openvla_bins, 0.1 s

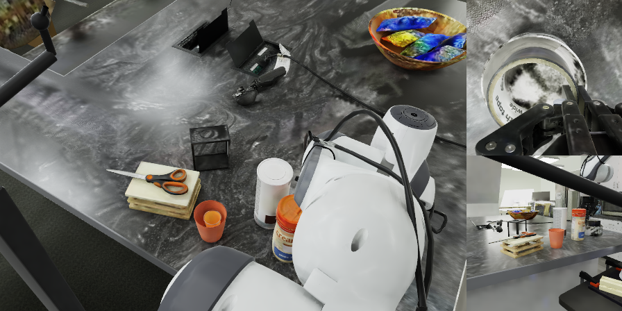R 275 168 887, -1 67 74, -39 -68 62, 8. Camera 856, 1 -67 -74

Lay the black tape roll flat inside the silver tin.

128 129 129 128 128 128 8
